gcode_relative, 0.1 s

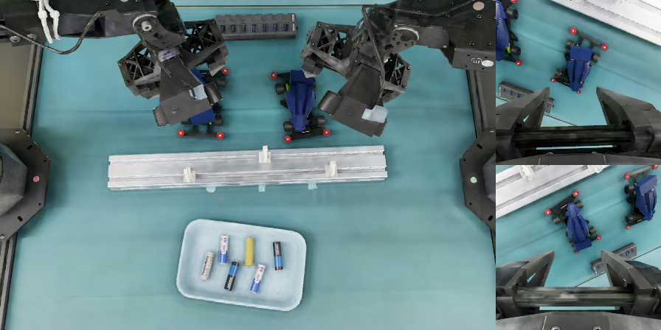R 133 -120 167, 11 25 -96, 30 91 27, 66. L 143 104 153, 5 -13 -99, -37 92 -14, 66. Camera -180 9 792, 27 0 -96, 0 -100 0

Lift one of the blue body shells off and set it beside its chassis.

T1 G91 G1 X7.5 Y3.3 Z-7.2 A-3.3 B0.8 C3.1 S65.6
T2 G91 G1 X4.8 Y-2.7 Z-7.6 A2.0 B1.0 C-2.1 S65.6
